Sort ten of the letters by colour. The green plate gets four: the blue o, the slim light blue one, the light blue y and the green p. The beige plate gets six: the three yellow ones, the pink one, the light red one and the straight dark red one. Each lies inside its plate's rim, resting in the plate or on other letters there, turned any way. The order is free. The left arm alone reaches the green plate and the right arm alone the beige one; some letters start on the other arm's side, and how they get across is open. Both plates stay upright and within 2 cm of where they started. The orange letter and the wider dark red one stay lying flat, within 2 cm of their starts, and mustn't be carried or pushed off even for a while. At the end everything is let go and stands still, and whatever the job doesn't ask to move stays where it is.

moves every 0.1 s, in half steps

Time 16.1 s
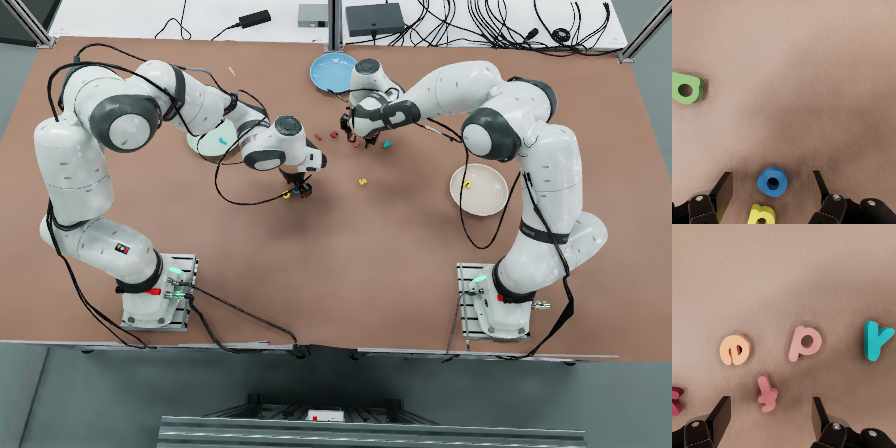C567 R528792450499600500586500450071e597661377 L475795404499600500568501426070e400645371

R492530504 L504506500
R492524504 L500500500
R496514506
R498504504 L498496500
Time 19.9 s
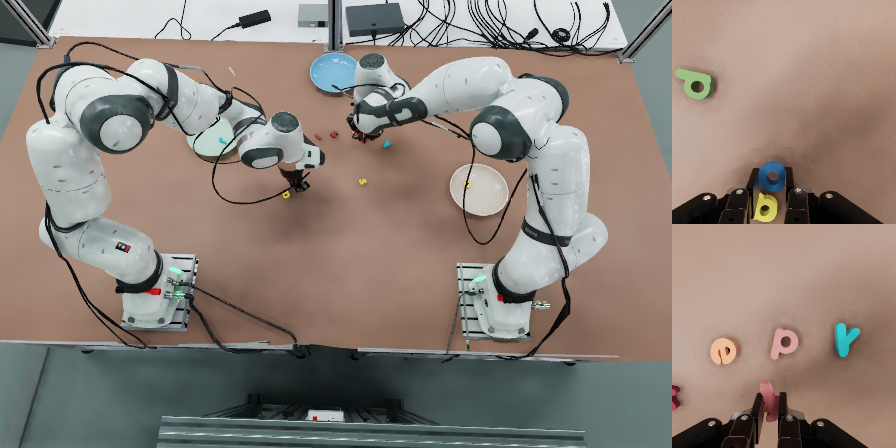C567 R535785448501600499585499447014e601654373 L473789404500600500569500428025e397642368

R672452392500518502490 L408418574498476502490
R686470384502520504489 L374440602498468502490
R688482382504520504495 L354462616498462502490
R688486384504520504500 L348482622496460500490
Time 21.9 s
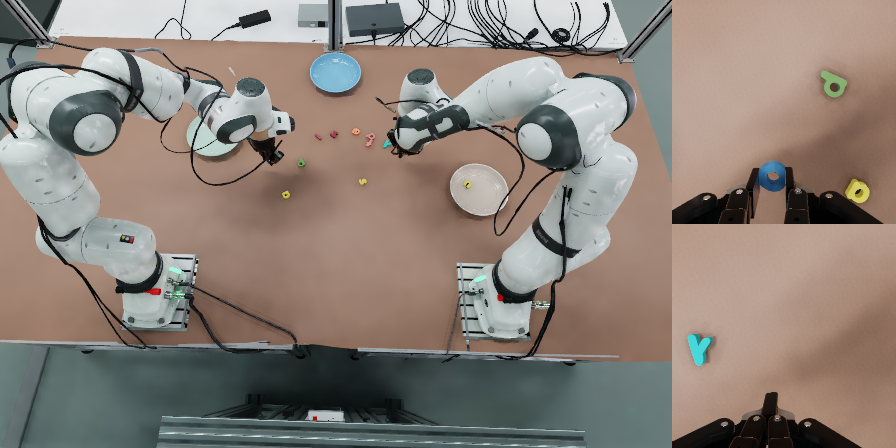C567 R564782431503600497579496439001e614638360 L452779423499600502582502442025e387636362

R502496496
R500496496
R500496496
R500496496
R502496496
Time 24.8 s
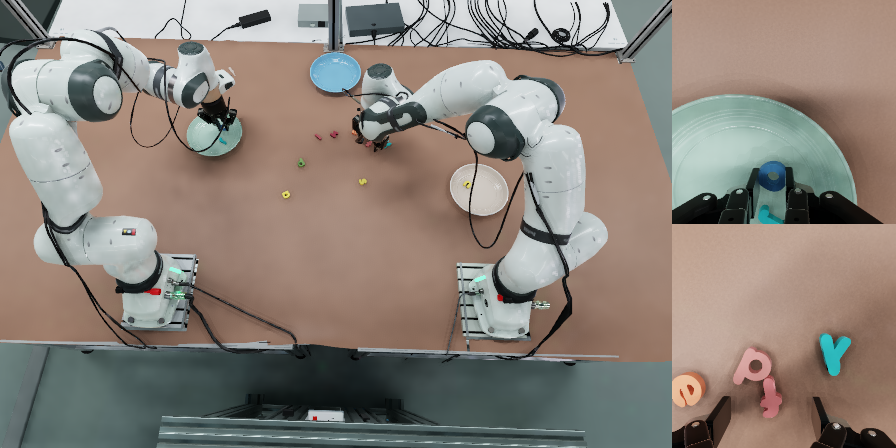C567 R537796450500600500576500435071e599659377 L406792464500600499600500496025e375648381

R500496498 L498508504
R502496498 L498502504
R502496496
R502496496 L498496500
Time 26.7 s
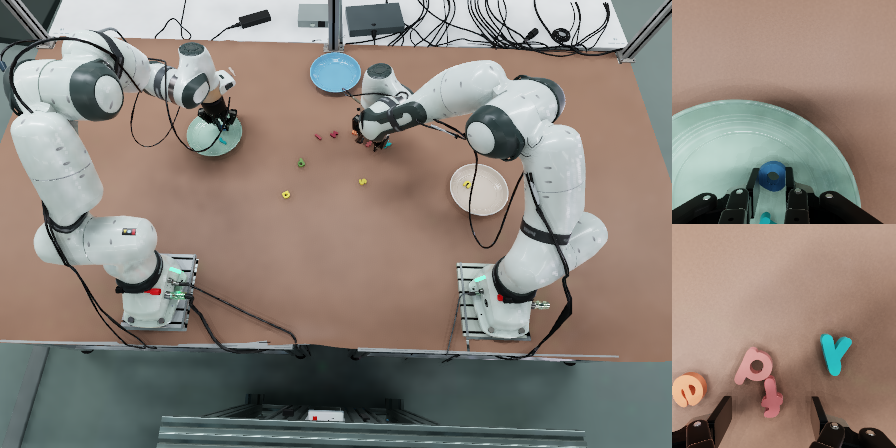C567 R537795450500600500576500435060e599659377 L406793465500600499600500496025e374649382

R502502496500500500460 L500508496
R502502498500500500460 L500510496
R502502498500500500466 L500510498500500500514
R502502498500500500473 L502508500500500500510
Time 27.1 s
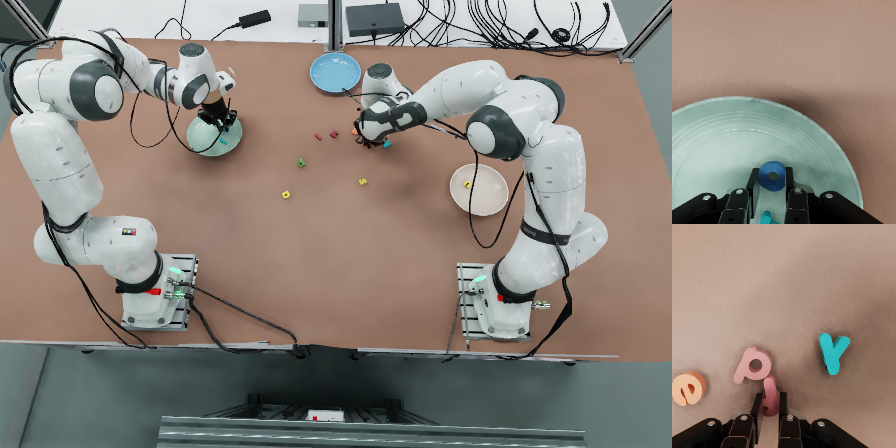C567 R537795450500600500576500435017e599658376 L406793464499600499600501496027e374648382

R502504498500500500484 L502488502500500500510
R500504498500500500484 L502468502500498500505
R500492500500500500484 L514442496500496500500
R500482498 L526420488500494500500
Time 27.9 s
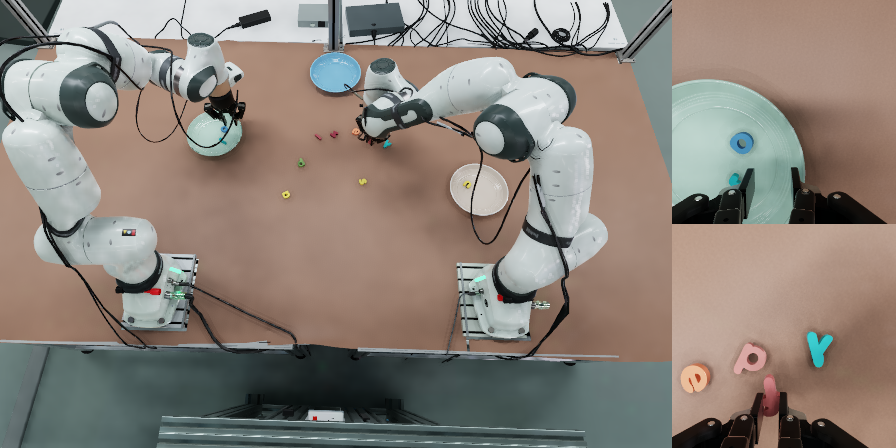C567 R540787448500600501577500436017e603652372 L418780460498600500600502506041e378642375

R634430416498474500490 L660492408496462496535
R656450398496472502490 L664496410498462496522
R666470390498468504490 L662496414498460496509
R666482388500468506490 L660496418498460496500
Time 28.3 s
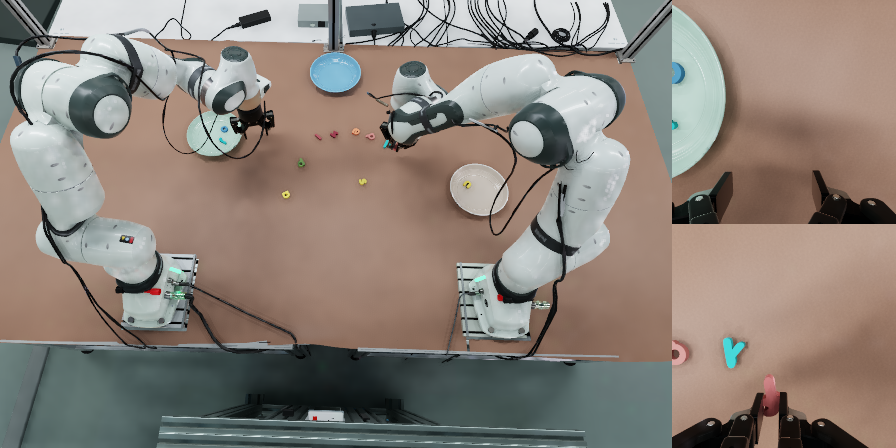C567 R563781435503600499585497448017e614639361 L442780446498600500597502525070e387641372

R660486388500468508490 L660498422498460496500
R656486390500468508490 L662500426498460494500
R652484394502468508490 L656510436498464494500
R652480398504468508490 L648524444498466494500
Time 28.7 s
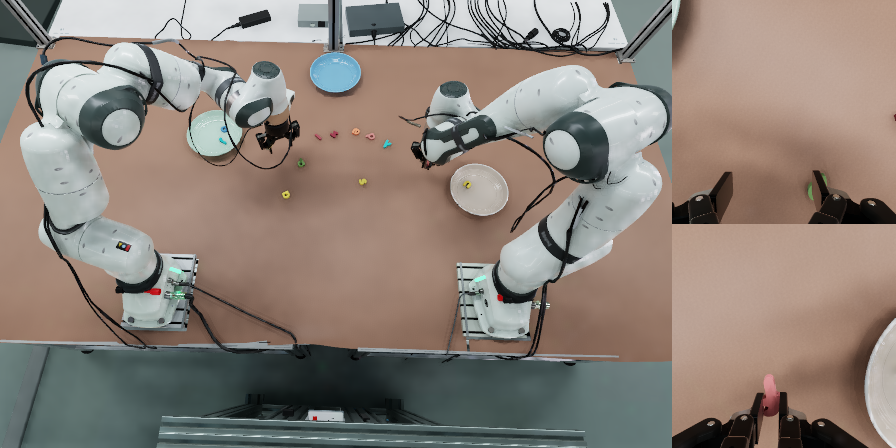C567 R588782418503600497593496463017e623631348 L464779433498600501591502542070e395642369

R652480402504470508490 L618548462496474494500
R654480404506470508490 L590570480496480496500
R642488416506472506490 L556582500496488496500
R630496426508474506490 L532586512498492498500
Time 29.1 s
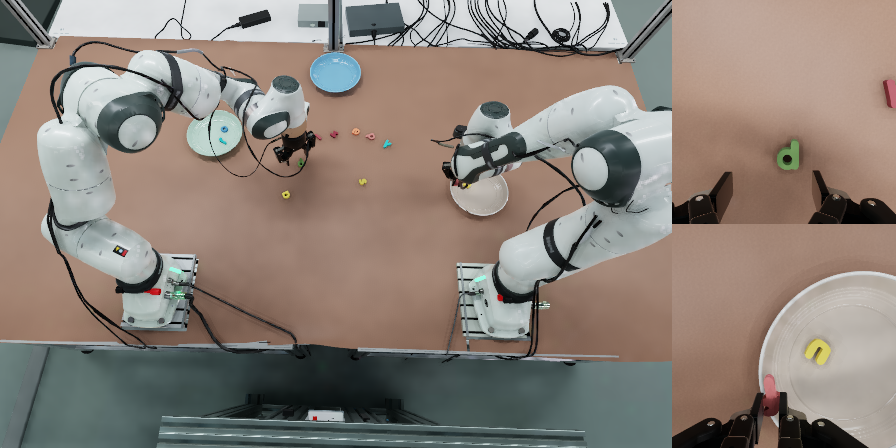C567 R611783402502600496597497477017e631627334 L475786427499600499586501550070e401646371

R594512448506480506490 L522574518
R568526470502484506490 L518560518
R536536496502490504490 L520538516
R516542514504494502490 L520522516
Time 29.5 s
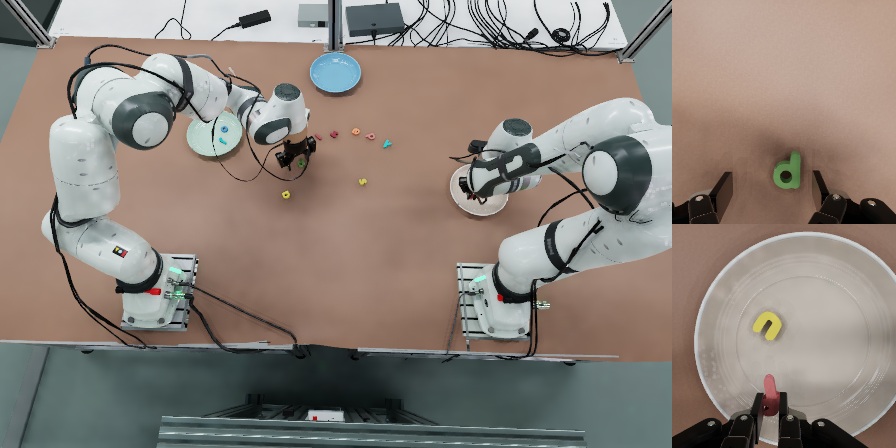C567 R621786393501600496599499483017e633626330 L475794427499600498586502552070e403651375

R506542526 L520512514
R504542528 L518508514
R504532528 L516510514
R504522530 L514510512
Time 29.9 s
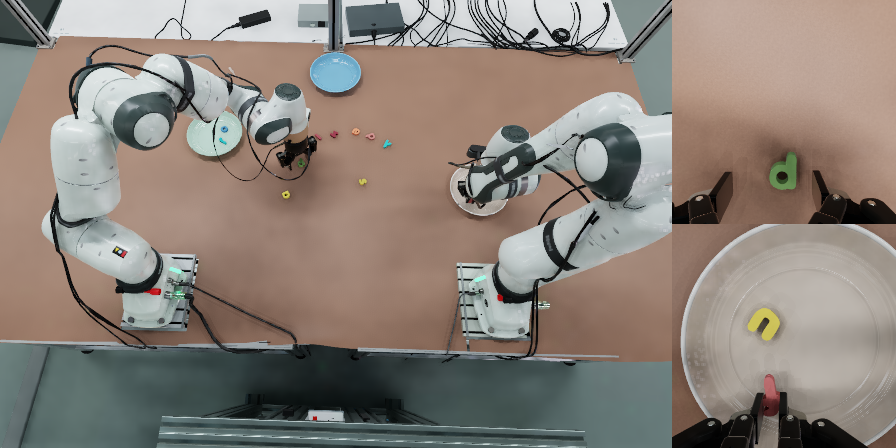C567 R621791392501600497599499483017e632627336 L476794428499600499586501552070e404651375

R504512534 L514512510
R504506536 L512510506
R504504538 L508508504
R504504538 L502504502
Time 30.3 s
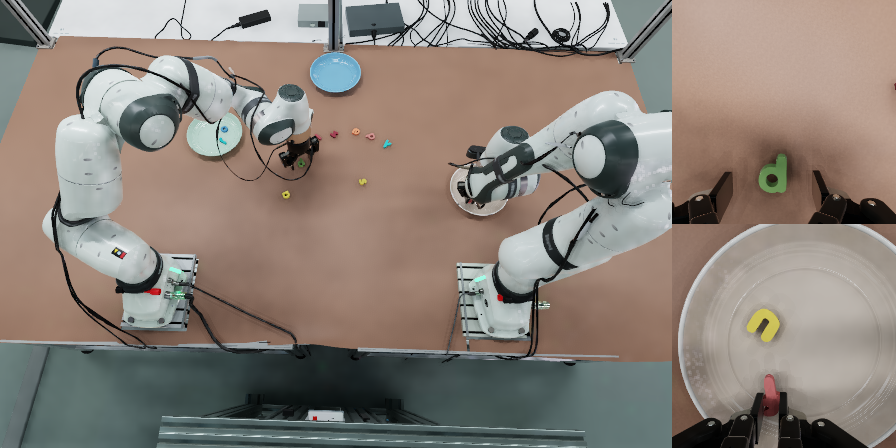C567 R621791393500600497599499483017e632627338 L478795429499600499586501552070e406653376

R504504532
R504506522 L496496500
R502506510 L498496500
R500504502 L498496498
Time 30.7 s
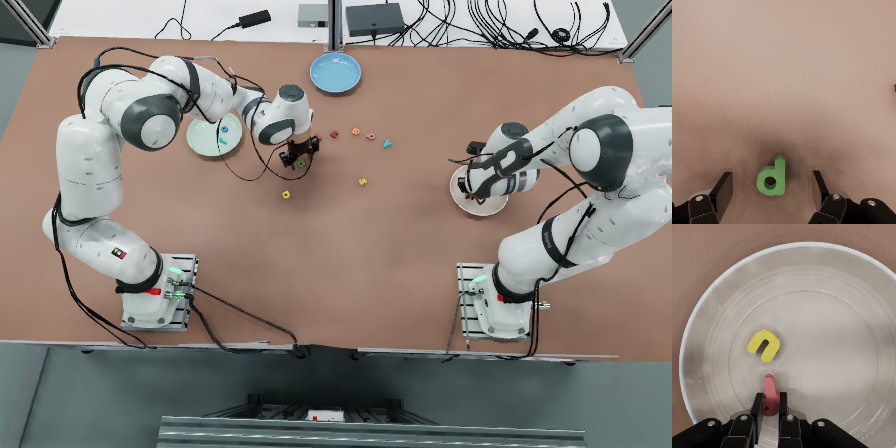C567 R622792397500600498599499484017e632628341 L478796429499600499586501552070e406653376

L498496498
R498498496 L498496498
R498496498 L498496498
R500494498 L498496498
R500496498 L498496498
R500496498 L498496498
R500496498 L498496498
R500496498 L498496498
R500496498 L498496498
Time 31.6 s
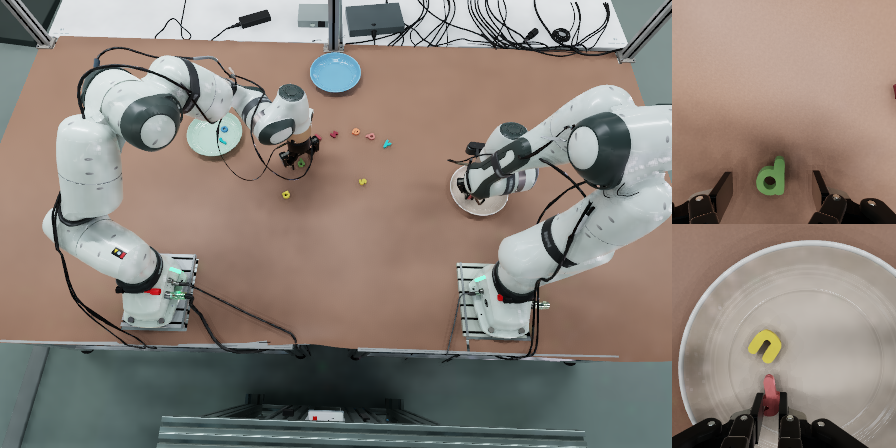C567 R622793397500600498599499485017e631628342 L478795429499600499586501552070e406653376

R500496498 L496498498
R500496498 L496498498
R500496498 L496500496
R500496498 L496500496
R500496498 L496500496
R500496498 L496500496
R500500498 L496502496498500500460
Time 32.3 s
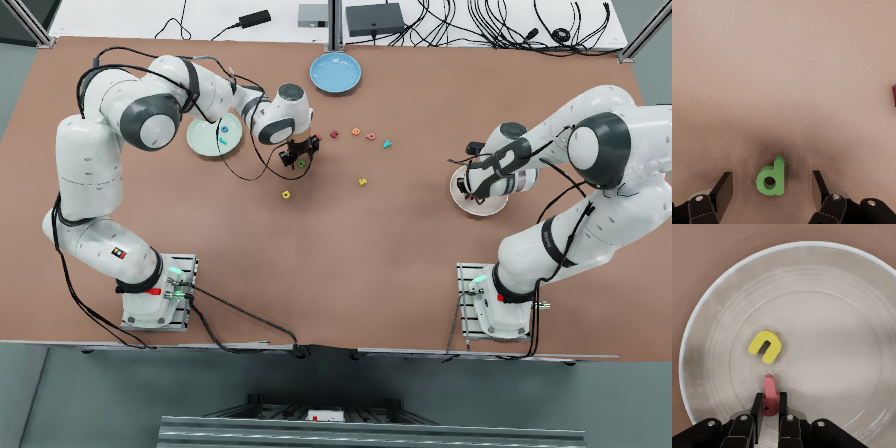C567 R622793397500600498599499485017e632628342 L478795430500600499586501552070e406653376

R500506496 L498504496498500500460
R500508496 L498504498500500500460
R500512496 L500504498500500500460
R500510496498500500514 L500502498500500500463
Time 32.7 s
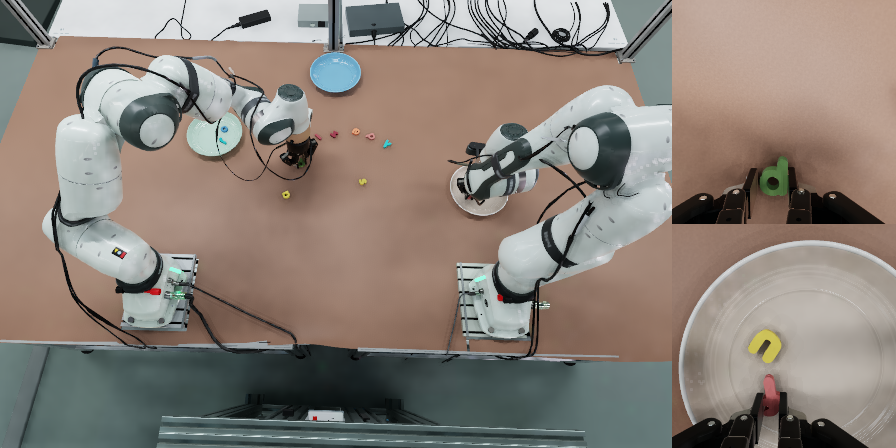C567 R622793397500600498599499485017e632628341 L477796429499600499585501552026e405653376

R500510498498500500510 L502502500500500500471
R500490498498500500510 L502502500500500500477
R500468498 L502502500500500500477
R488442508500504500500 L502490500500500500477
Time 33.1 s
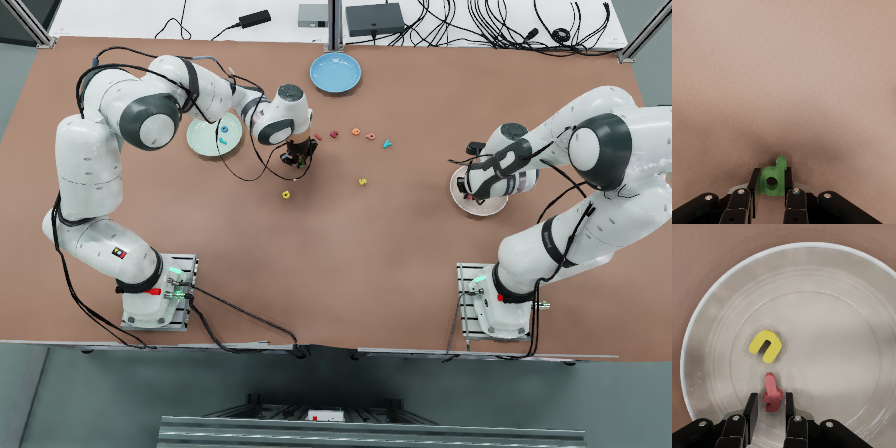C567 R622792397500600499599499485027e632628339 L477796429499600499585501552023e405652376

R476418514502508502500 L502480500
R442418540502520502500 L488448504500502500490
R412426560502532502500 L472420508500504500490
R374452586498544502540 L428412516498508500490
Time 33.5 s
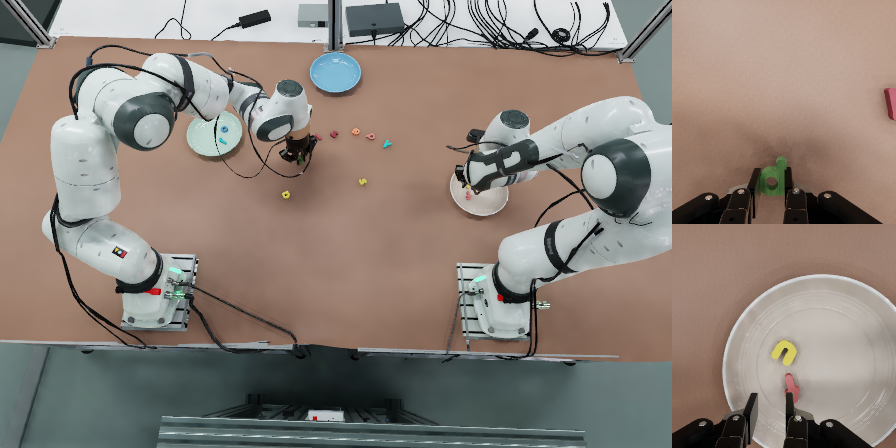C567 R616780403501600503597500475028e632626329 L476790431499600500586501551023e403650374

R346478602496550502540 L390414522498512500490
R328500614492554504540 L348436526496516498490
R320522620490556504528 L324458528496520498490
R320536622486556504515 L314478528496520498490
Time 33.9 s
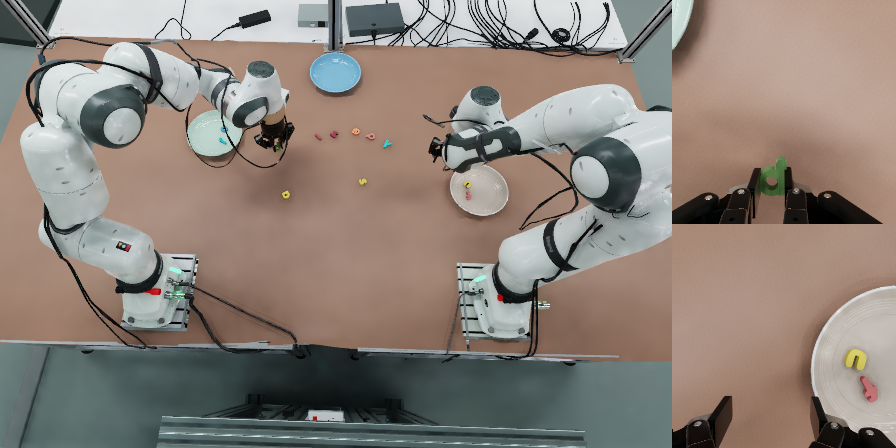C567 R595773418500600506586503450070e628627335 L454781437498600500590502543023e392641369

R322546626486556502500 L316490530496522496490
R324548628486554502500 L324494532498522494490
R324546630488554500500 L328496534500522494490
R324546630488554500500 L330496538500522494490
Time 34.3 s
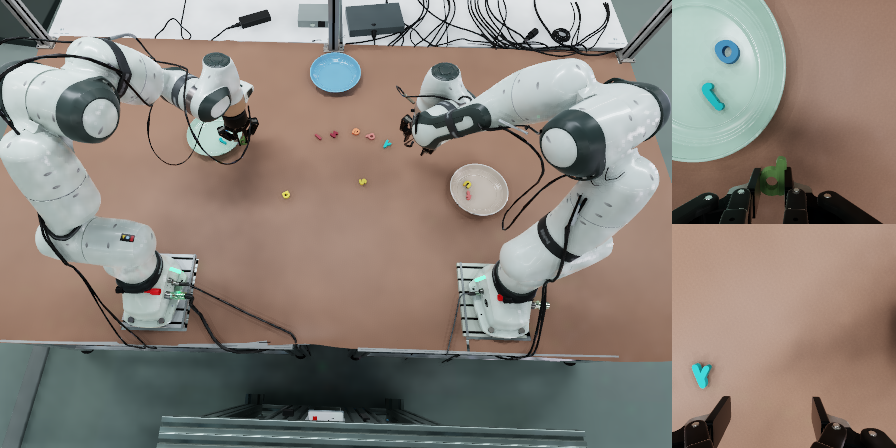C567 R571773436498600504569504427071e620634354 L424780442498600498594503533023e382637366

R326548630488554498500 L330496542500520494490
R340560622490552498500 L344502542502520494490
R354572614490548496500 L358510540502518494490
R388594588492536494500 L400526530502514494490
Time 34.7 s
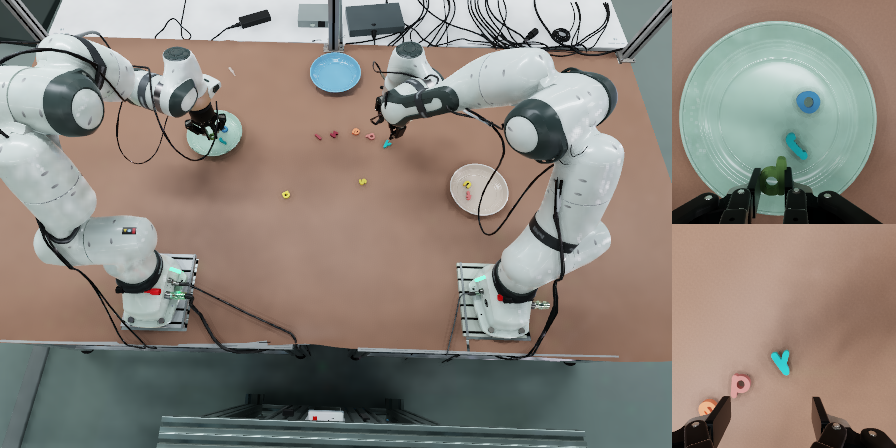C567 R549775452497600503547504412071e611645368 L398781448498600498597503523023e375636366

R416610566492524494500 L434540524502510496490
R448618540492514494500 L474552518502506496490
R472618520494508494500 L498560516502504496490
R484602510494504494500 L508556516
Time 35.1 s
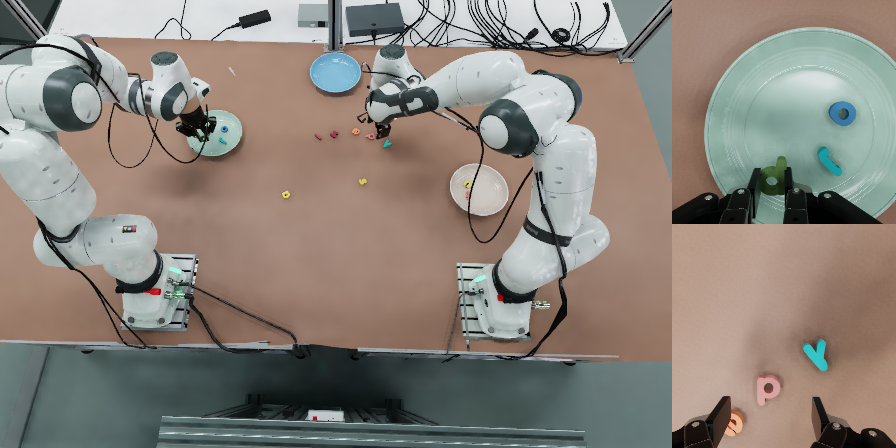C567 R542785458497600501540502408071e605655376 L392787448499600498598501522023e372638369

R486586506496500494500 L506550516
R484566504 L504534518
R484552504 L502520520
R484546502 L502512522
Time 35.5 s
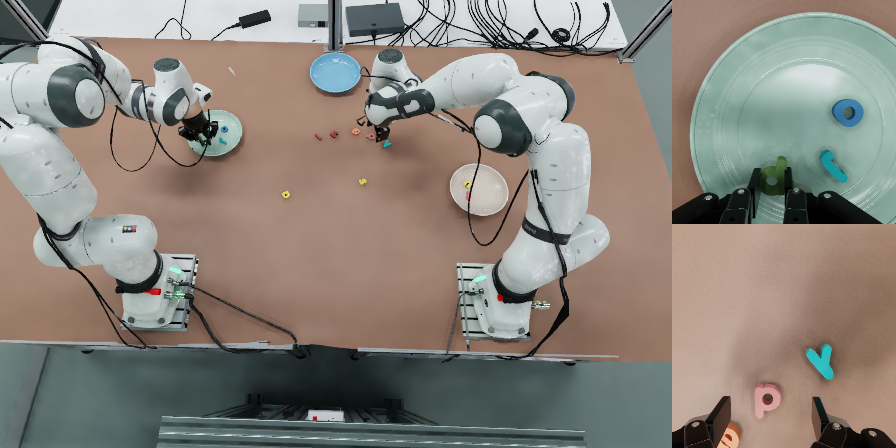C567 R542790458498600500540501408071e603658378 L392791448500600498598500521023e372640372

R486544502 L502508522
R486544500 L504508520
R488546500 L504508516
R488544500 L504506512
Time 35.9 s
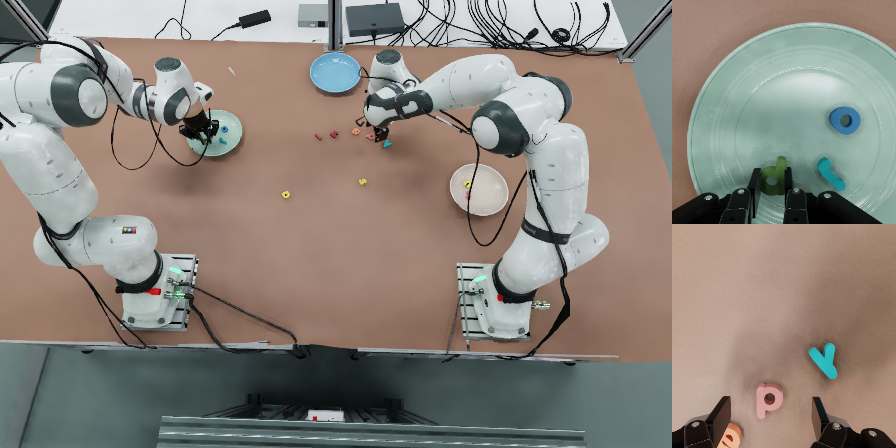C567 R541791458499600500540501408071e602659378 L393792450500600499598500520023e372640373

R490538500 L502504506
R496526500 L500502502
R500510502
R504498502 L498498498
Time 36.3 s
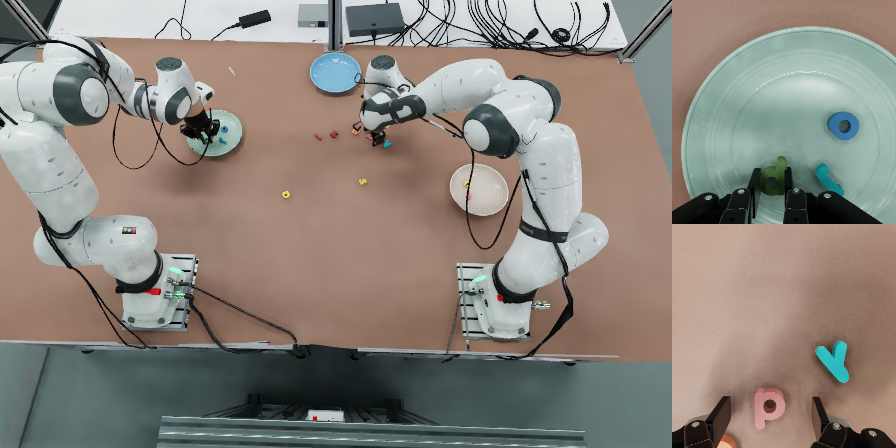C567 R540796458500600499540499408071e600663380 L393792451500600499598500520023e372641374

R504490500 L498496498
R504488496 L498496498
R504490494 L498496498
R504492492 L498496498
R504492492 L498496498
R504492492 L498496498
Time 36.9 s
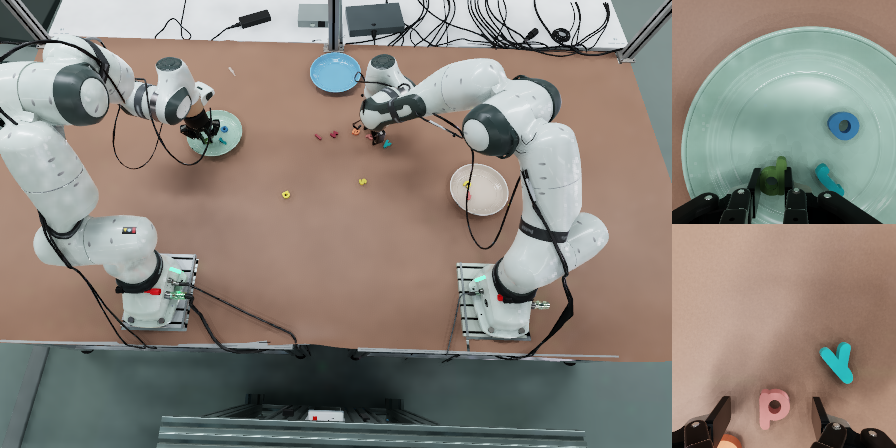C567 R540796459500600500540500408071e600663380 L393792451500600499598500520023e372641374

R504492492 L498496498
R506494490 L498496498
R506498490 L498496498
R506500490 L498496498
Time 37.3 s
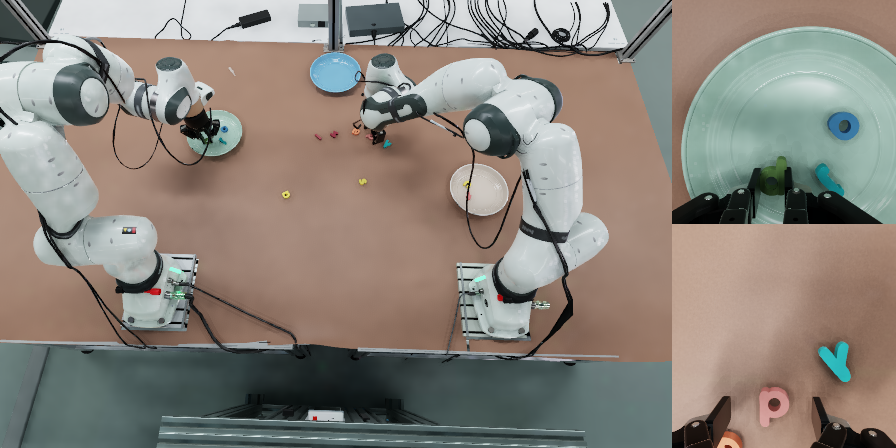C567 R540795459500600500540500408071e600662380 L393792451500600499598500520023e372641374

R504500492 L498496498
R502500496 L498496498
L498498496
L498500496
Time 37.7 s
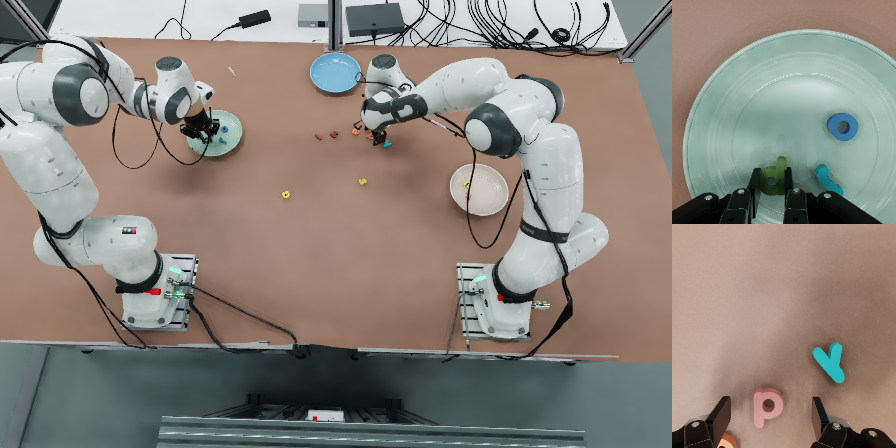C567 R540795458500600500540500408071e600661379 L393792451500600500598500520023e372641374

L498500496
L498500496
L500500494
L500500494
L500500494
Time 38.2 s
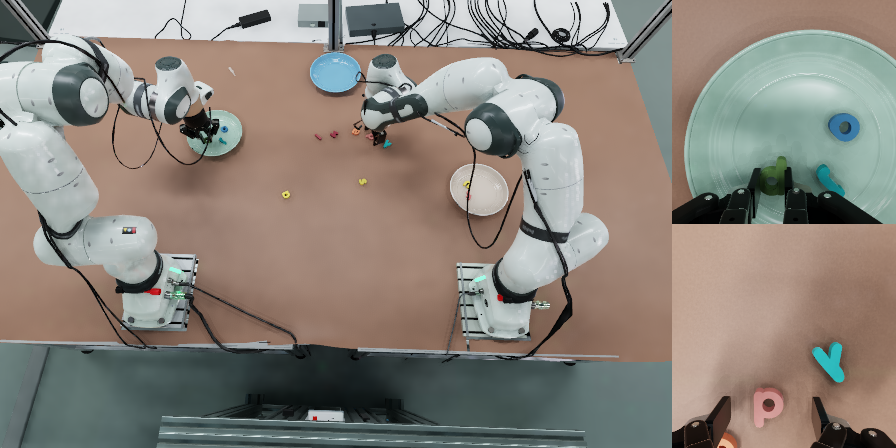C567 R540795458500600499540500408071e601661380 L393792451500600499598500520023e372641374

R500506500500500500460 L500506496
R500510502500500500460 L502510496
R500510502500500500460 L502512498
R498510502500500500460 L502514500
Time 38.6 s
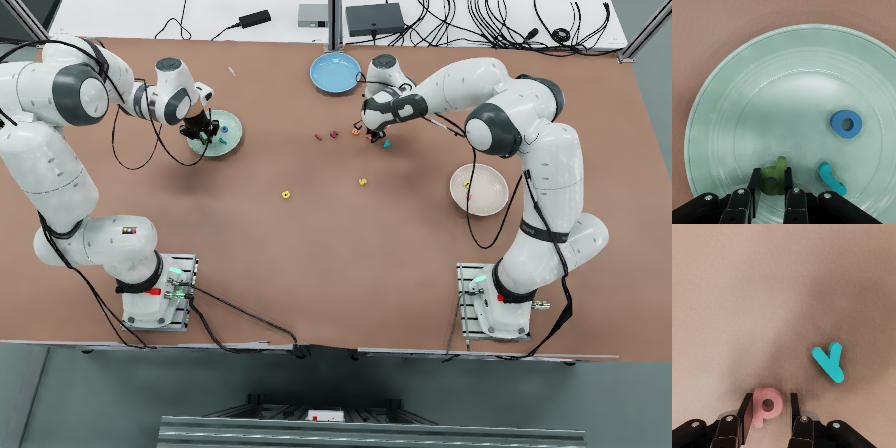C567 R540795458500600499540499408031e601661380 L392792450500600499598501520023e372641374

R498508502502500500466 L502512502500500500514
R498508502502500500473 L502512504500500500510
R498508502502500500477 L502494504500500500510
R498508502502500500477 L502476504500500500506
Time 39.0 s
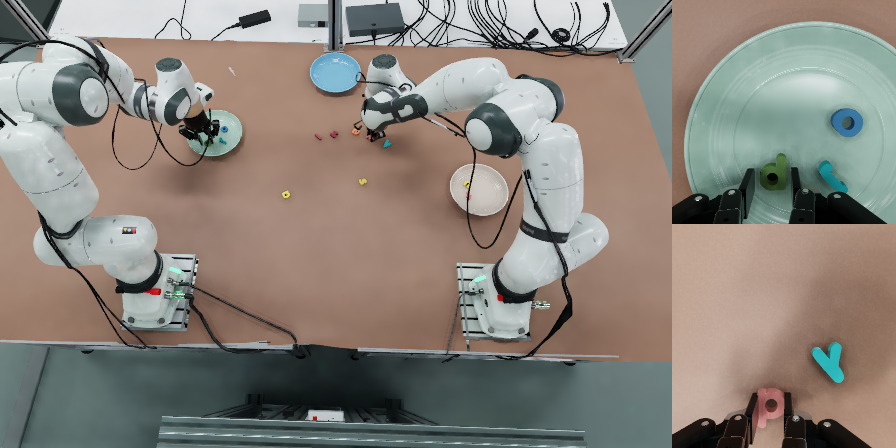C567 R540795458500600499540499408024e601661380 L392792450499600499598501520034e372641373

R498498502502500500477 L502450504
R498486502 L504428506
R510454496 L504424504
R524422490502498500490 L508428504
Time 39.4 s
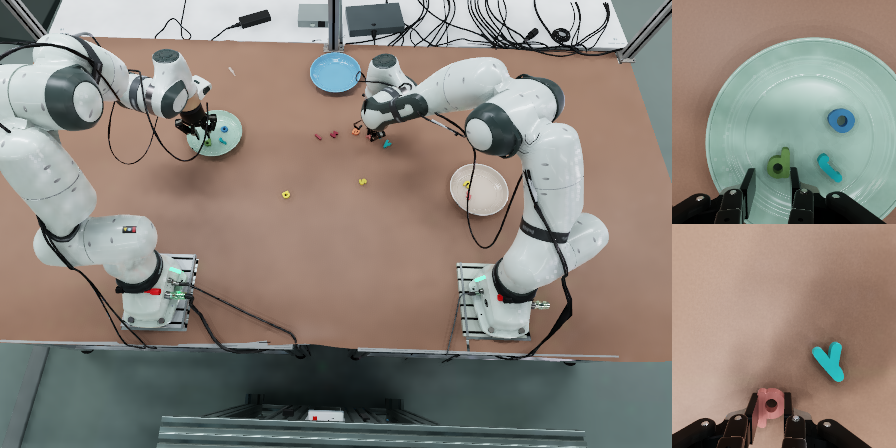C567 R540794458500600500540500408024e601660379 L391784450497600499598503520033e372637368

R562406470500494500490 L510454500
R598404448498490500490 L512478498500500494500
R638424424498484500490 L514496496498500492500
R662444406498482500490 L514504496498498492500
